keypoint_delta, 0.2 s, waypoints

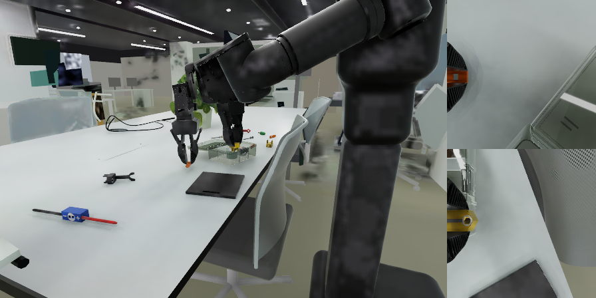R 35 215 831, 8 99 -8, -68 0 -73, 24. L -120 270 806, 3 100 3, 100 -3 -6, 14. Camera 297, 0 28 96, 100 1 0

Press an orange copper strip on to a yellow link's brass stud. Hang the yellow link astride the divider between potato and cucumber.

R508489500469504491491500504 L506480488502497518530499520
